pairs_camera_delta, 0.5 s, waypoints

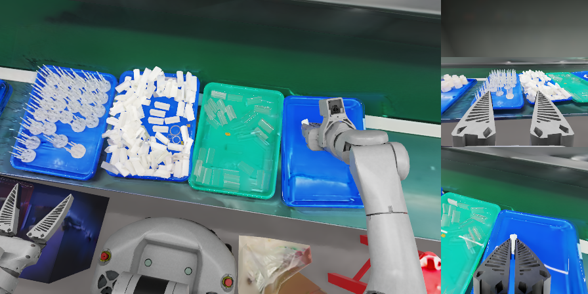R 257 -59 937, -8 -21 98, 99 -15 5, 9. L -423 113 766, 18 -80 57, 98 18 -5, 119. Camera 947, 1 -23 -97

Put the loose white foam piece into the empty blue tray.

R: position x=+1 y=+6 z=+14 rotation rx=-0.5 ry=+0.1 rz=-0.2 grip=-8
